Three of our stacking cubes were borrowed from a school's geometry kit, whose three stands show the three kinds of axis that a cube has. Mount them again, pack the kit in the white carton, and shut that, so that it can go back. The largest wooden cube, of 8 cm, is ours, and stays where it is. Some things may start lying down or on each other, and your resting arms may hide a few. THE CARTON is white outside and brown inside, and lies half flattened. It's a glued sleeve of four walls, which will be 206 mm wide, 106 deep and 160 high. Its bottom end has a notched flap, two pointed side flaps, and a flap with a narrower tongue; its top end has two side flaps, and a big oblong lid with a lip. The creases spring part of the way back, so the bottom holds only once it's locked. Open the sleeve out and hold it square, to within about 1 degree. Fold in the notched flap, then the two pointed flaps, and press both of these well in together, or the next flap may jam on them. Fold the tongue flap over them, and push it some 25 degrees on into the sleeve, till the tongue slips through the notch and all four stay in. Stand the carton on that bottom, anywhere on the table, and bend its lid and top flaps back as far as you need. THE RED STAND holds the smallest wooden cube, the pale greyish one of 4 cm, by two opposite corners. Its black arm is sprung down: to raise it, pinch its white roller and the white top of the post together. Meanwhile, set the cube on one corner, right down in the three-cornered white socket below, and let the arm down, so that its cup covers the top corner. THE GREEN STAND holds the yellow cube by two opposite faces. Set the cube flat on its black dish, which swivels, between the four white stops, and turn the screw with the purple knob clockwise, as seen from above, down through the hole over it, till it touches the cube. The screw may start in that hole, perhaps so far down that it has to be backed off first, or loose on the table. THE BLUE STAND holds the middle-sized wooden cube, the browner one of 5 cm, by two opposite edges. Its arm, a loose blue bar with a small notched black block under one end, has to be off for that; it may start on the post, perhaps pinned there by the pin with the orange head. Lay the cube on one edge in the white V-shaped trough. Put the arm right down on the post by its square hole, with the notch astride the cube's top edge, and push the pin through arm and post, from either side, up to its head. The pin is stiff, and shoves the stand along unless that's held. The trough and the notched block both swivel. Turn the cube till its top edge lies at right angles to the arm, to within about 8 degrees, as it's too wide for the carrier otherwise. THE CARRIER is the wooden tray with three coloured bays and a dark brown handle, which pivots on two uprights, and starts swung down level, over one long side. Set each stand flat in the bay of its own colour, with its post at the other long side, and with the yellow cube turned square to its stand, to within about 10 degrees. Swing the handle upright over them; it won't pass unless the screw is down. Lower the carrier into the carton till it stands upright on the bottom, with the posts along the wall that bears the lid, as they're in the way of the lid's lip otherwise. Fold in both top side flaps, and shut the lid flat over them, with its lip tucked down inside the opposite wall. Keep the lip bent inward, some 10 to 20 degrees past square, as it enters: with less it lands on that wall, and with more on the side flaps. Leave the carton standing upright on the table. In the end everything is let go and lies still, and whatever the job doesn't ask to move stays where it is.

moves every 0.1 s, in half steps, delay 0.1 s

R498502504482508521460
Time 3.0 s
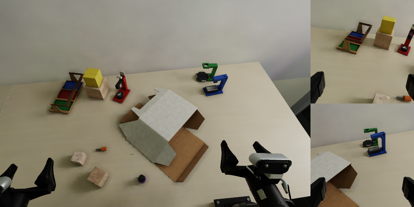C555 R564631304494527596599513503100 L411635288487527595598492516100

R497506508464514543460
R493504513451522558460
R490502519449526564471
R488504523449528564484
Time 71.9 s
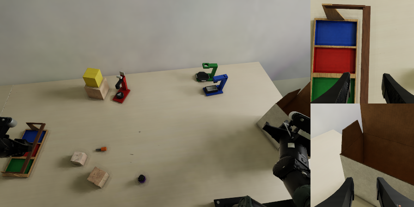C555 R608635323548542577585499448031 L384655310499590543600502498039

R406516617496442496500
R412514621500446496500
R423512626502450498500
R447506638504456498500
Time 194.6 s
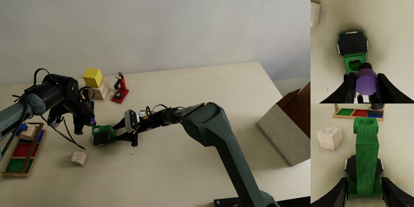C555 R454675331407534486484498599043 L441648332503599510497490599026

R486508503
R492506503
R494504503
R496504506
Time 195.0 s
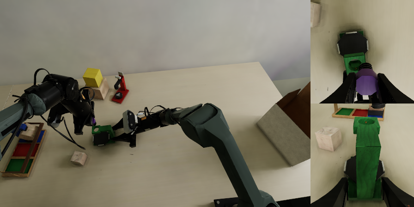C555 R453675331407534486484498599043 L441648332503599510497490599026

R496504506500504498465
R496502504502504498465
R496502502500504498480
R498502502500502500488
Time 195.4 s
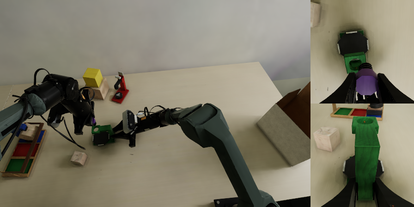C555 R453675331407534487485498599021 L441648332503599510497490599026

R500502500500502500488
R502502500500502500488
hold
hold
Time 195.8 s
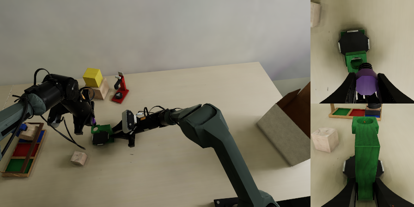C555 R452675331407534488486498599021 L441648332503599510497490599026

hold
hold
hold
hold
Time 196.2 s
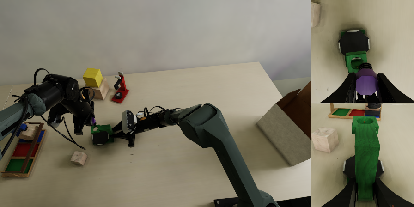C555 R452675331407534488487498599021 L441648332503599510497490599026

L502504494496502502490
L505510490490502503490
L505514486484504505490
L505512486484504505490
L503504490488502503490
L500498494494500502490
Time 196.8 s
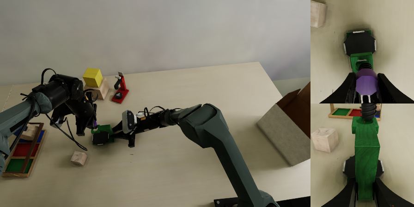C555 R452675331407534488487498599021 L442651331501600503498497600026

L500494498
L500494500
L500502500
L500508500
L500510500
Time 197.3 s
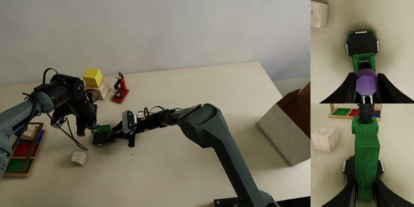C555 R452675331407534488487498599021 L442652330500600501499499600026

L500514500
L500518500
L500520500
L500520500
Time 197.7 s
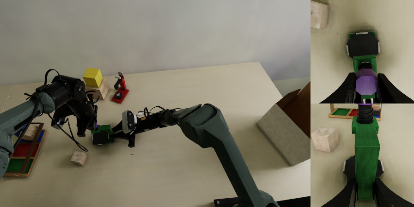C555 R452675331407534488487498599021 L442654330500600501499499600026

L500512498
L500510498
L500510498
L500510498
L500512498
L500512498
L500510498
L500510498
L500510498500542502490
L500508500502584504490
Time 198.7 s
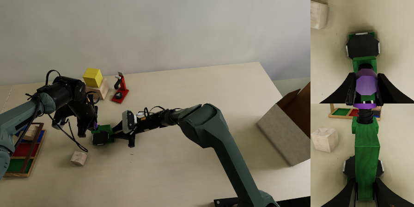C555 R452675331407534488487498599022 L442654330500600501502499600026

L502510500502616504490
L502510500502626506490
L502510500502630506490
L502510500502630506490
